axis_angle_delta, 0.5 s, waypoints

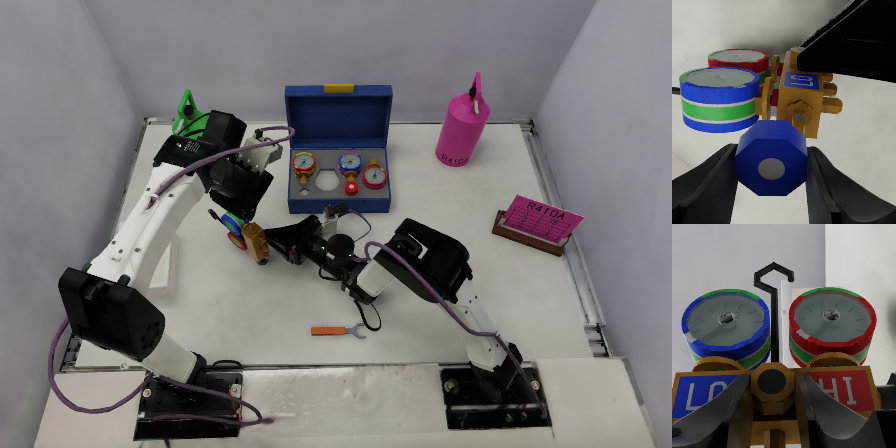R 322 155 86, 62 78 0, 1 0 -100, 22. L 313 193 210, 36 -22 -91, -60 -80 -4, 32. Camera -173 20 939, 52 -1 -85, -2 -100 0

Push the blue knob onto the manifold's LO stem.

right position: 0.1 0.0 -0.2; rotation: -0.81 0.52 -0.28 0.4; gripper: 0.0
left position: -1.4 -0.9 -1.1; rotation: -0.27 0.49 -0.83 5.8; gripper: 0.0
